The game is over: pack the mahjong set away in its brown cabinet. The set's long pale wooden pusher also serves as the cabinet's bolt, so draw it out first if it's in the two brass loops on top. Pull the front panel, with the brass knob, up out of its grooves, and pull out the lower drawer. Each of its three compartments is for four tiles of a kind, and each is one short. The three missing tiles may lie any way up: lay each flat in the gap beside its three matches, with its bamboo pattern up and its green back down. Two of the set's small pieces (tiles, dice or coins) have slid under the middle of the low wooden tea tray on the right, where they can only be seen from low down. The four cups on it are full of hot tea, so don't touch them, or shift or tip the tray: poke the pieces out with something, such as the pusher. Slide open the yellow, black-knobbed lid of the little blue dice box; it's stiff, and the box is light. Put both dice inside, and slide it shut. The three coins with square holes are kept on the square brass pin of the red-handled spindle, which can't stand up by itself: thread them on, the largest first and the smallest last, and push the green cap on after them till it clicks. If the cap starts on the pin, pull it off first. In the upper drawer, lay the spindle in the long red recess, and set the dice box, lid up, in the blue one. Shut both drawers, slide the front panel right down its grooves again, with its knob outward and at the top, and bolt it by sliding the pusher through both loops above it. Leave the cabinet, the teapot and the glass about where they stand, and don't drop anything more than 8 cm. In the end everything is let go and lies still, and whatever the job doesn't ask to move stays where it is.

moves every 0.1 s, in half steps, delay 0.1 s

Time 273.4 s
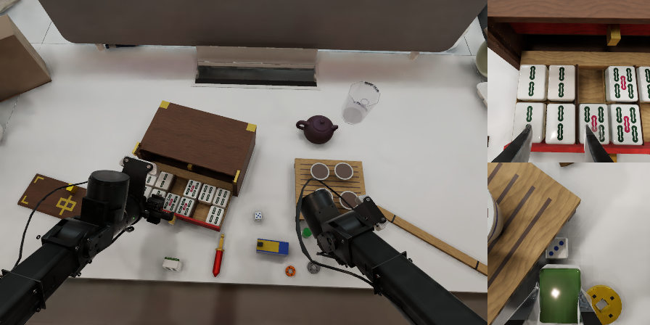C564 R561681290534591524555501416033 L452667310517580558596501471042

R505486497
R503482496
R500478502
R499476504
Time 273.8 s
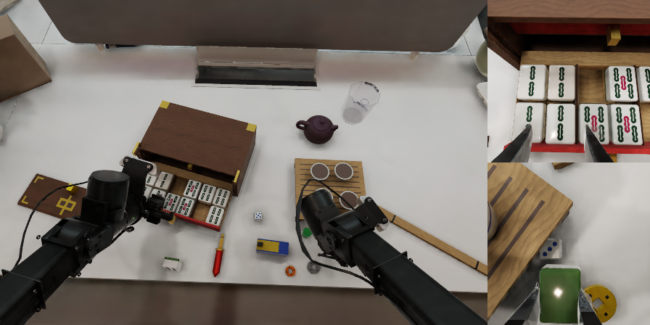C564 R562680288536591522555499416033 L452667310517580558596501471042

R499474504
R500476502
R500484502
R500490502
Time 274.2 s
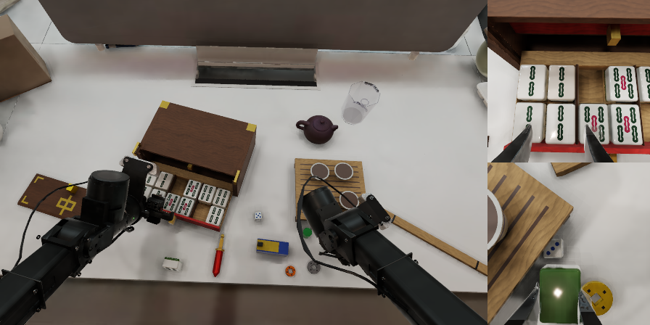C564 R562677289536591522555499416033 L452667310517580558596501471042

R499492504
R499492504
R499490504
R500492502
R500496502
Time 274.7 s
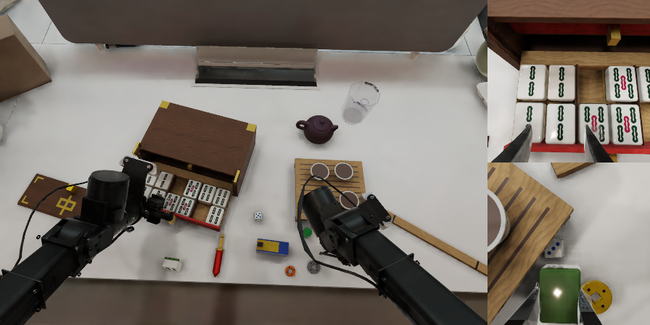C564 R562676289536591522555499416033 L452667310517580558596501471042

hold
hold
R483490495506498511490 L500474498494500489500
R465480490513498520490 L500450498485500477500
R453478491517496533490 L503436496480500471500
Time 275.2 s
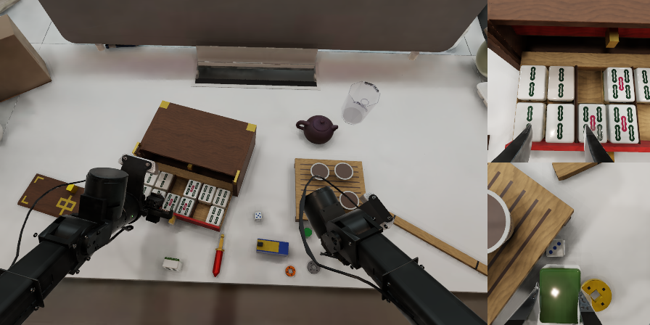C564 R561674288533591525555503417033 L452665311519580556596497472042

R451484492518496537490 L506436489476502470500
R449484492520496540490 L506440485476502470500
R445480491522496542490 L506444485474502470500
R440476493522496542490 L509450481474502470500
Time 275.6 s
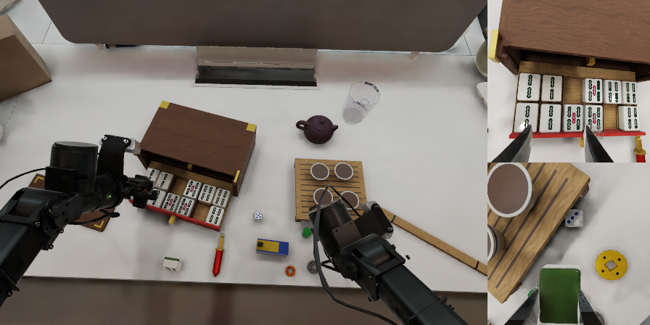C564 R553670286513592538554525420033 L453651311534581547594476474042

R440474493522496542490 L514452478474502470500
R440474493522496542490 L522460473474500470500
R440474493522496542490 L529466470475500468500
R438472494522494542490 L536476463475500468500
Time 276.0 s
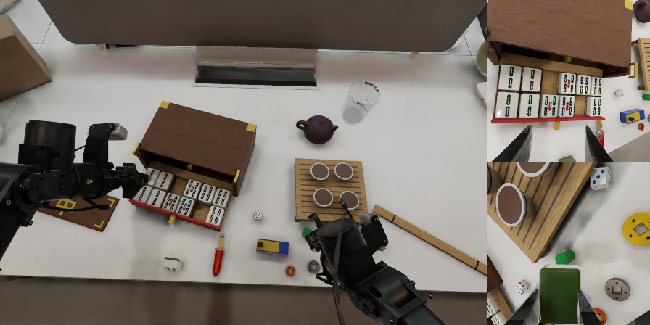C564 R545665283491586550547548426033 L455642309548580536588457480042

R438468494524494542490 L541480460477500468500
R438466494524494542490 L548486455477500468500
R438466494523494544490 L552490452477502466500
R438464492523494544490 L557494448477502466500
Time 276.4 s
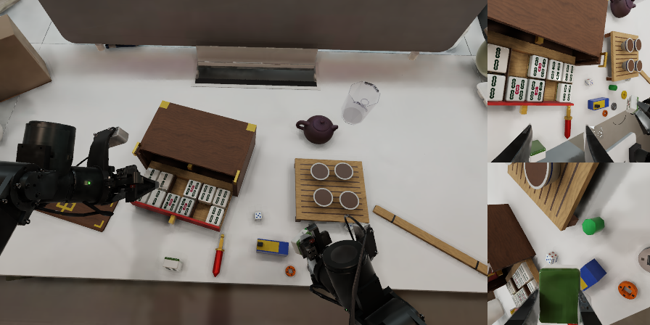C564 R535660281471574561535568435033 L462639302562574525578439489042

R438462492524494542490 L556494450479500466500
R440460493524494542490 L556490452481500467500
R440458493523494544490 L556488454481500467500
R441456491525492544490 L556488454479500466500
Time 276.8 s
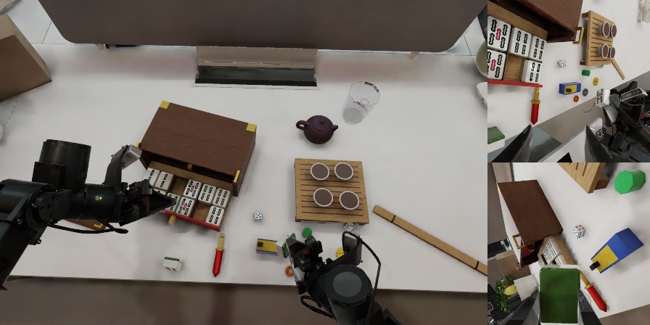C564 R526656279455556570519582446033 L471639293575564516565424499042

R441452491525492544490 L556490454479500466500
R445452491525494544490 L554488454479500466500
R449452492526496543490 L551488457481500469500
R464462494520496529490 L535488473487500478500
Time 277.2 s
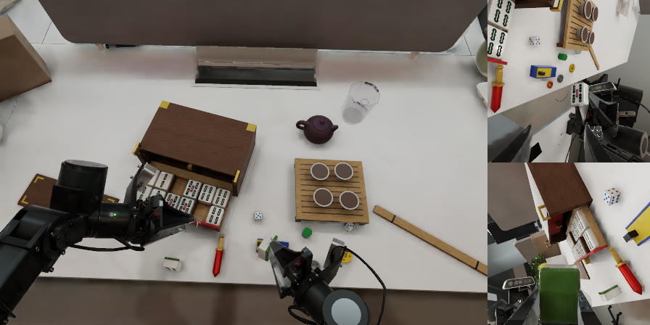C564 R517651277442534574499591458033 L481639284585551510550414511042

R470464495518496529490 L528488476487500478500
R471468493518496529490 L528490474487502478500
R471470491518494529490 L529490472487502478500
R483470495513496520490 L519488483494502485500
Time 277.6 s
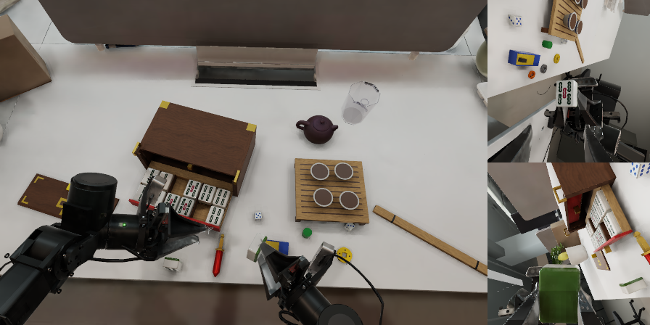C564 R512648276438518576486593467033 L487639280591542507540410519042

R483472495510496516490 L514488486496502487500
R481478493508496513490 L515492484496504489500
R479480491508494513490 L515494482496504489500
R483478493510494516490 L515492484498502489500
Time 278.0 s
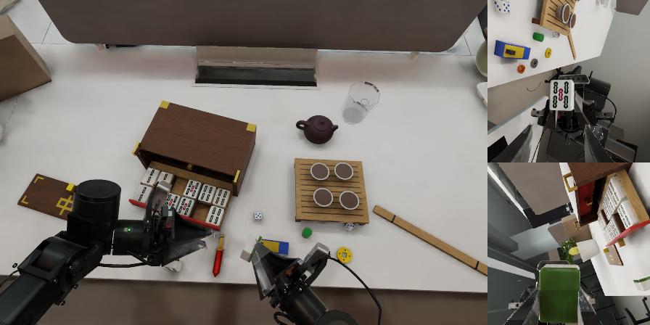C564 R509645276437510577480593471033 L490638278593536506534409523042

R483478493508496513490 L515492484497502491500
R483478491508496513490 L514492486497502491500
R483480491508496511490 L510496485497502491500
R489482494507496509490 L506496491499502494500
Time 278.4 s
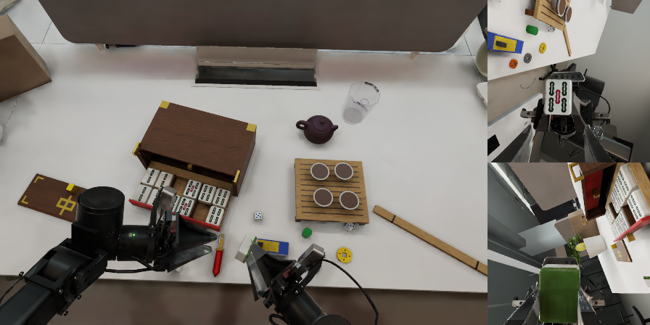C564 R507644275436504577475593474033 L492638276594533505530408525042

R493484495505496507490 L503494494
R493488495503494507490 L501494494
R493488495503494507490 L501496494
R493488495503494505490 L501496494
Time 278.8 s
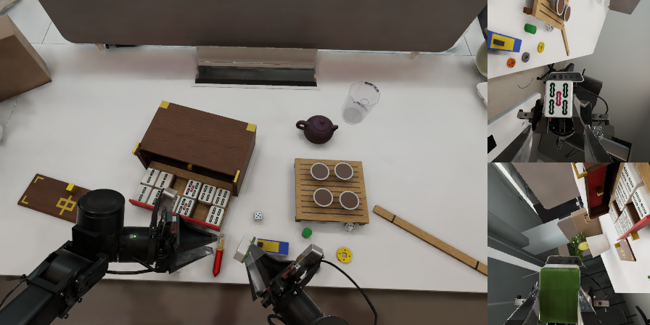C564 R507643275436502577473593475033 L492638275595532505529408526042

R493488495503494505490 L501498494
R495492495 L501498496
R496494497
hold
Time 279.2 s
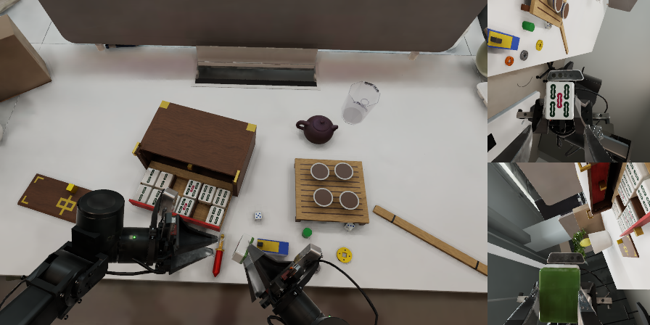C564 R506642274434500575472593475033 L492637275595531504529407525042

hold
hold
hold
L528510504498504500500
L555520511498506498500
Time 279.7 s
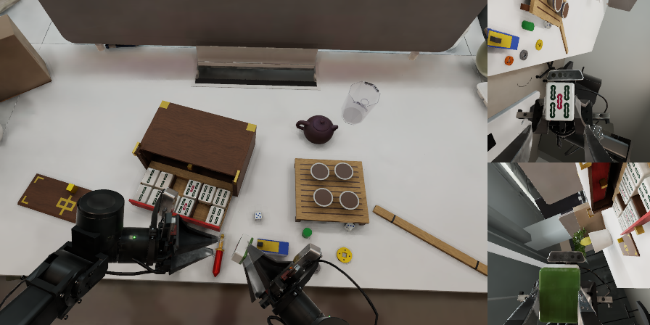C564 R506641274434500575472593475033 L493637275595530503529407525042

L548518514
L530508515
L522504512
L517506511
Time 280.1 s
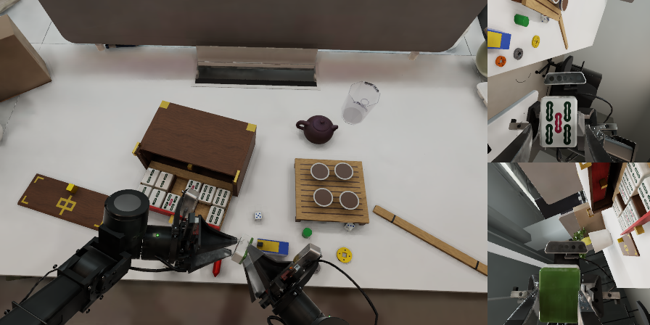C564 R506641274434500575472593475033 L501640275596529500528407524042

L513504510
L507502509
L503502509
L501502508500496502460
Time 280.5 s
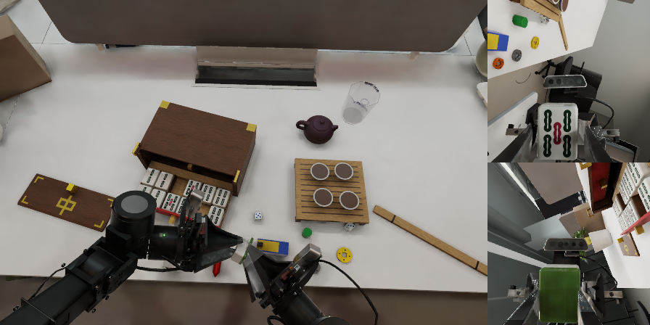C564 R506641274434500575472593475033 L503641275596529500528407524042

L501502508500496502460
L501500508500496502469
L501502508500496502469
L501502506500498502469
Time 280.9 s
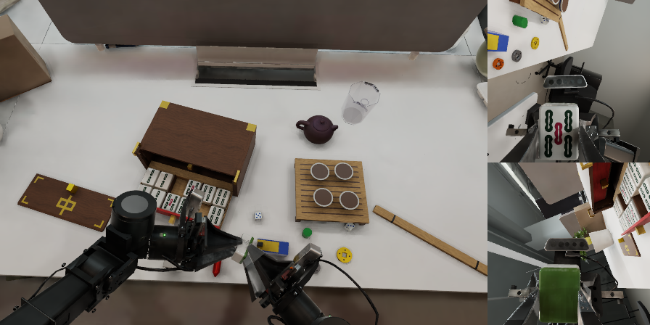C564 R506641274434500575472593476033 L503641275596529500528407525032

R500502500500502500514 L499502506
R500502500500500500512 L499502506
R498500498500500500509
L501498496
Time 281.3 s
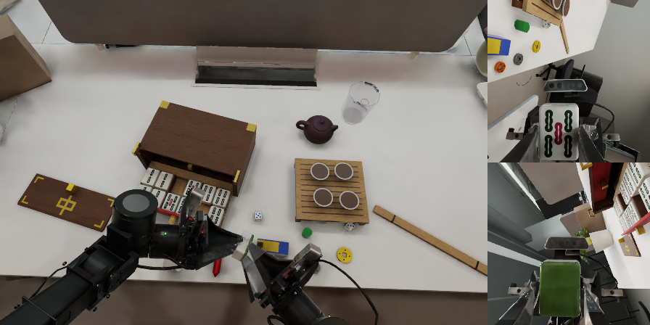C564 R506641274434500575471593475043 L504641276595530502529408525032

L501498496
L501498496
R522502479 L493498503
R541502456 L488498510
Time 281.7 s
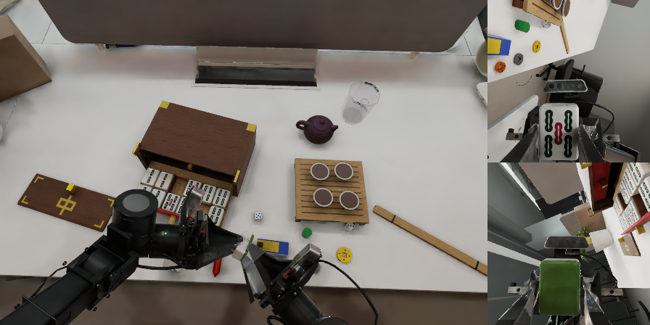C564 R506641273434499575471593476043 L503641276595530502529408525032

R544504454 L486498512
R524506475 L476500527510502512490
R507508493 L463502541518504527490
R500508498 L451508551523506536490
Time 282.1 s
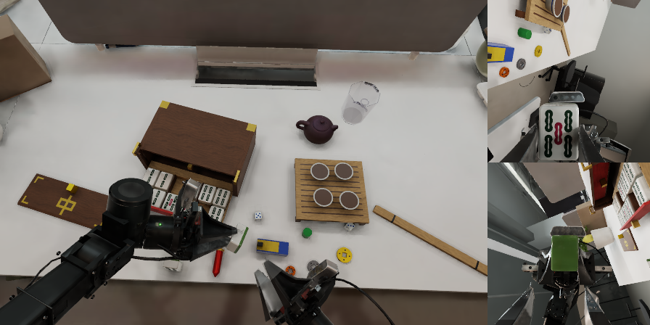C564 R512640267434498575470593476043 L500640281594534502533408522032

R500506500 L446516550522506538490
R500506500 L461518530514504527490
R502506500 L468514525514504527490
R502506500 L464510533519506531490
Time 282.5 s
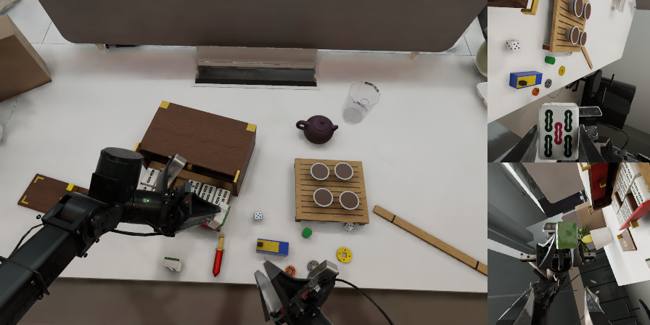C564 R512641267434499575471593476043 L492641291586551505550414510032

L455508543524506538490
L450512547522506540490
L450514547522506540490
L450516545522506540490
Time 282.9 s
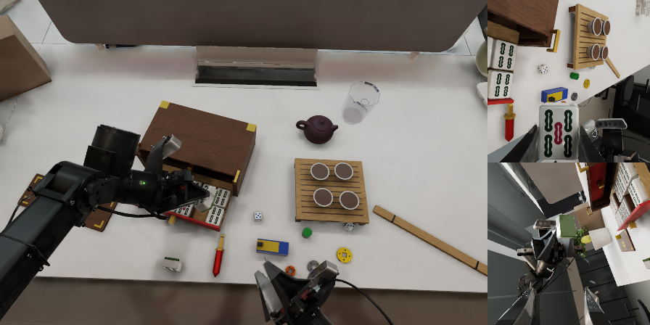C564 R512641267434499575471593476043 L485641300573567512568427497032

L453522543522504540490
L453528541522504540490
L458538538522504540490
L460544536522506540490
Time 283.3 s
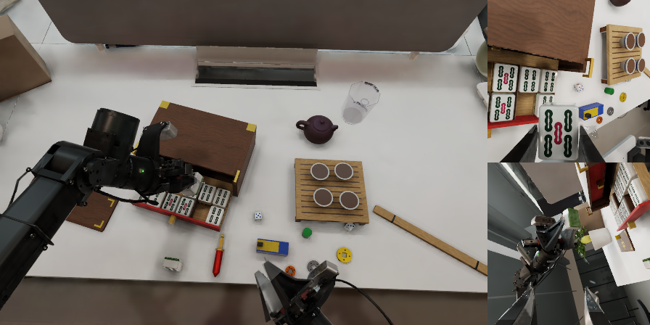C564 R512642267434500575471593475043 L477645308555581521583447486032

L466552535524506540490
L470560534524506540490
L473558530522504538490
L476550527521502532490
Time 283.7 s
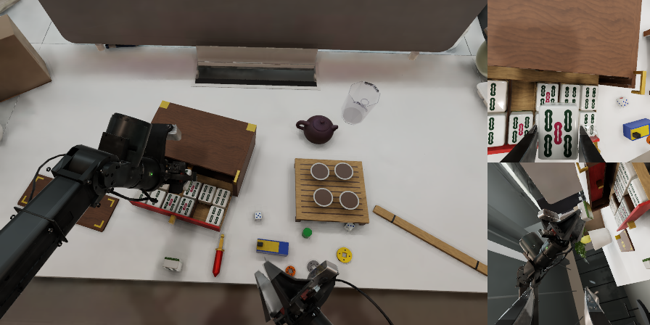C564 R512642267434500575471593475043 L471655314536588531593471477032

L478540523518502527490
L485522516512502516490
L488518512510502514490
L488520510510502514490
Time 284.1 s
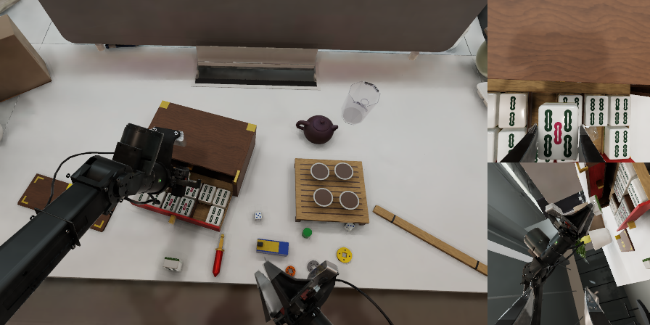C564 R512642267434500575471593475043 L469661318525589538595485473032

L488522510508500515490
L488518510506500513490
L489516508506500513490
L489516508506500511490
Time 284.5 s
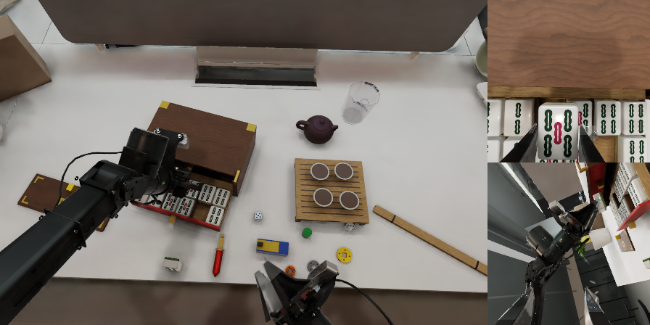C564 R512642267434500575471593476043 L467664319519589542596493472032

L489516506506500511490
L489514506506500511490
L491510505505500509490
L493506503503500507490
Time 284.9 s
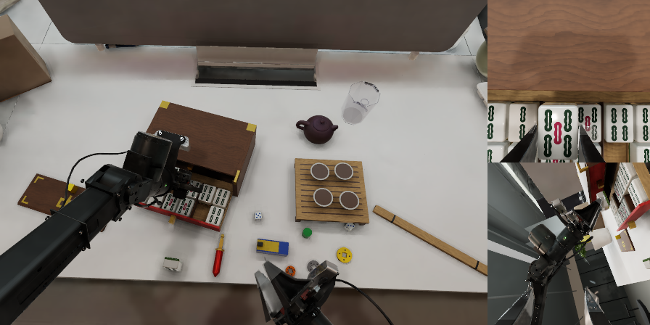C564 R512641267434500575471593476043 L466667320515588544596498471032

L494504501
L494504499
L494504499
L494502501
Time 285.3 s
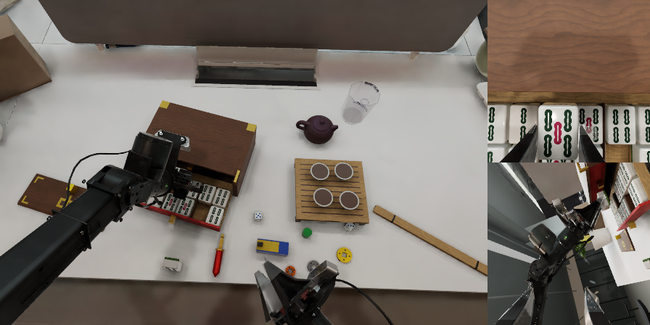C564 R512641267434499575471593476043 L466667320515588545596499471032

L496500501
hold
hold
hold
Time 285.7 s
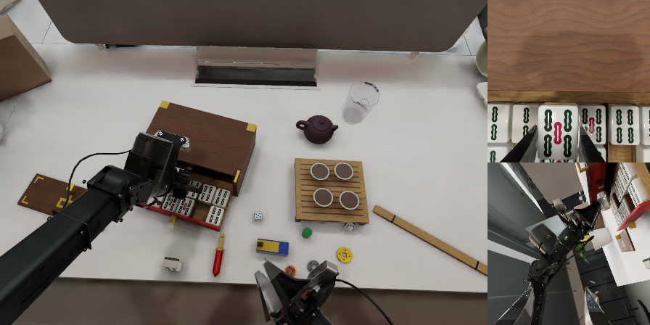C564 R512641267434499575471593476043 L466667321513588545596500471032

hold
L499512496498500500490
L498522489
L499518492
L500504498
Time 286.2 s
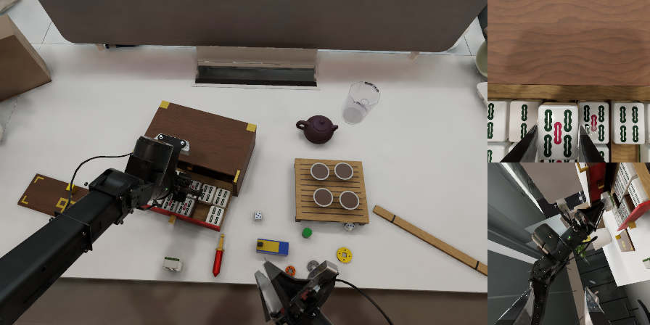C564 R512641267434499575471593476043 L465670319513589544596501471032

L502504502
L502510500
L502514500
L500516500
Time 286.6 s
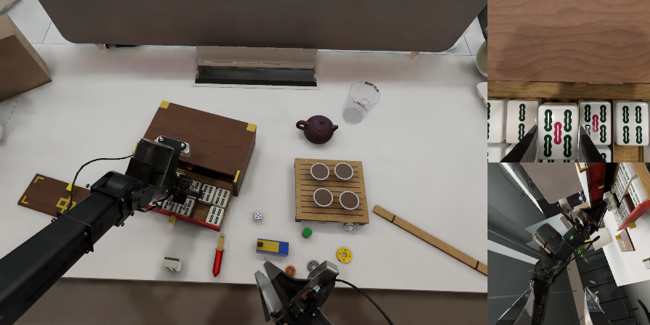C564 R512641267434499575471593476043 L465671319513589544596501471032

L500516500
L502516500
L501510504
L499506508
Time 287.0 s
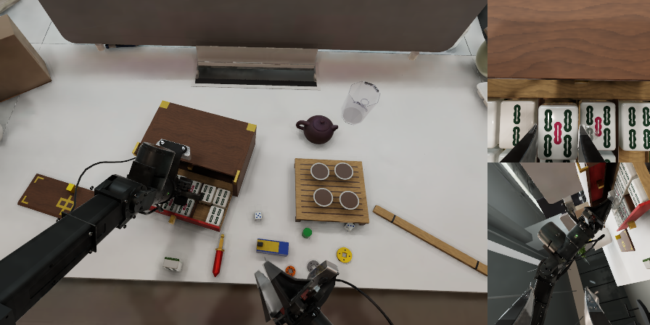C564 R512641267434499575471593476043 L465674319513589544596501471033

L499502506
L499498504
L501496504500500498514
L501496504498500498510
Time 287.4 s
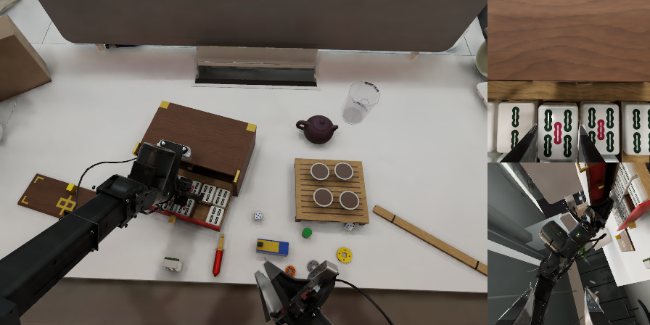C564 R512641267434499575471593476043 L465675319513589544596501471033

L502498502498500498507
hold
hold
hold
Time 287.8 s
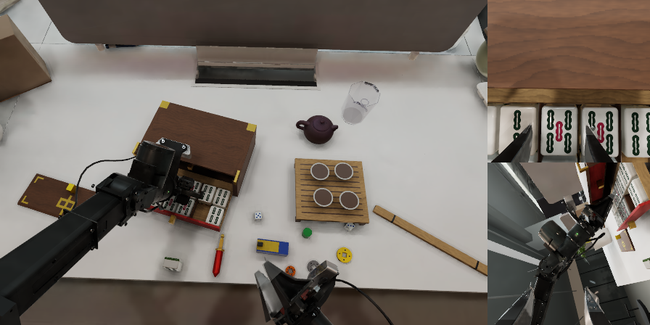C564 R512641267434499575471593476043 L465675320513589544596500471042

L497472493
L496440489
L498440463511498498500
L499460439521496495500
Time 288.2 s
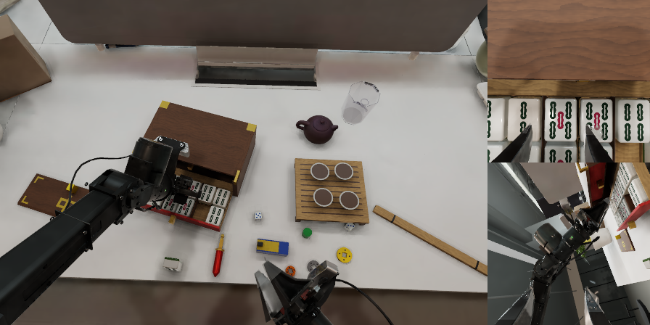C564 R512641267434499575471593476043 L464669318513589544596500471042

L501480429523494496500
L502482462519494495500
L502482464523494494500
L498488447527492494500
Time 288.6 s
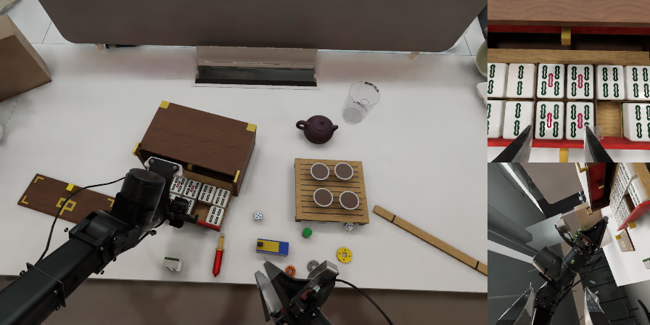C564 R512641267434499575471593476043 L465665306515583554596501472042

L502488436527492494500
L501490439530490493500
L499494439530490493500
L498496437530490493500
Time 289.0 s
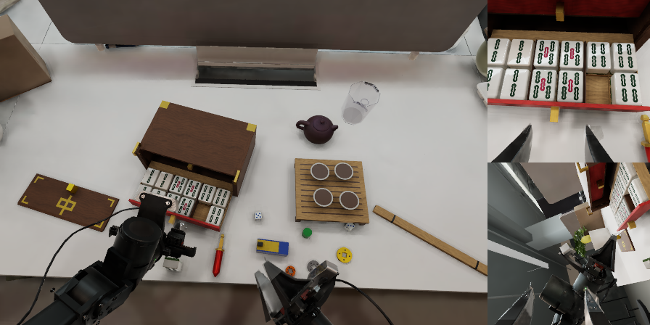C564 R512641267434499575471593476043 L465665292516573566597502475042

L498492461521490493500
L498496461521490493500
L496502447526490492500
L495506441526490492500
